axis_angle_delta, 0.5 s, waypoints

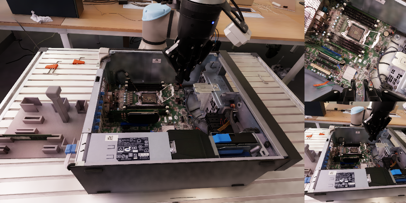R 437 27 224, 0 0 -100, -45 90 0, 15. Camera 767 -94 484, -68 10 -73, 7 99 7

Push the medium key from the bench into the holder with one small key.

position: -2.6 18.6 0.2; rotation: 0.00 -0.02 -1.00 2.4; gripper: 1.5
